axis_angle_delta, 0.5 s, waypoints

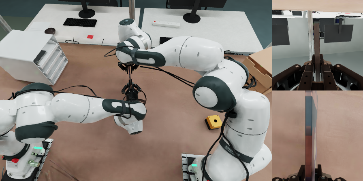R 501 -39 243, -1 0 -100, 20 -98 0, 24. L 465 -46 184, 98 21 0, -21 98 0, 12. Camera -112 -145 989, 53 6 -84, 10 -100 0

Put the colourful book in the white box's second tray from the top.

right position: 0.0 0.1 0.0; rotation: -0.14 -0.96 0.25 0.4; gripper: 5.0
left position: 0.0 0.1 -0.1; rotation: -0.35 0.20 0.91 0.6; gripper: 0.0
